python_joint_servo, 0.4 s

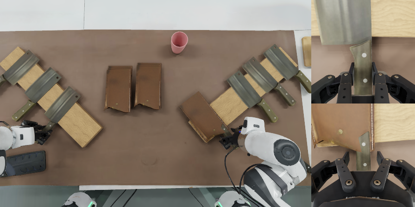R joints 54 -31 -51 -158 -33 139 -1, 384 -343 44, 9 7 -99, 56 -83 -1, 63. L joints -53 -33 69 -152 35 138 34, 411 519 32, 10 -9 -99, -68 -74 0, 32. Camera 436 -8 860, 12 0 -99, -1 -100 0
right.servo_j([0.940, -0.539, -0.889, -2.765, -0.576, 2.424, -0.018])
right.gripper.move(0.063)
left.servo_j([-0.919, -0.576, 1.213, -2.649, 0.618, 2.408, 0.595])
left.gripper.move(0.032)

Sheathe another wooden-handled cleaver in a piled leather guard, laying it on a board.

right.servo_j([0.897, -0.644, -0.802, -2.727, -0.552, 2.272, -0.020])
left.servo_j([-0.877, -0.616, 1.140, -2.626, 0.598, 2.335, 0.594])
left.gripper.move(0.000)
